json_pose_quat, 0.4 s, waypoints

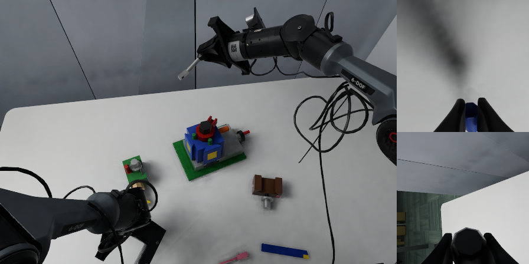R 520 -41 272, 50 71 -50, -9 -53 -84, 22. L 211 214 37, 17 33 -93, -85 52 3, 11. Camera 10 48 710, 55 -8 -83, -14 -99 0
{"right": {"position": [0.520, -0.041, 0.272], "rotation": [0.456, -0.850, 0.163, -0.208], "gripper": 0.022}, "left": {"position": [0.211, 0.214, 0.037], "rotation": [0.158, -0.479, 0.857, 0.105], "gripper": 0.011}}

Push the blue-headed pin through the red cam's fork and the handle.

{"right": {"gripper": 0.000}, "left": {"position": [0.214, 0.212, 0.043], "rotation": [0.161, -0.481, 0.856, 0.099], "gripper": 0.000}}
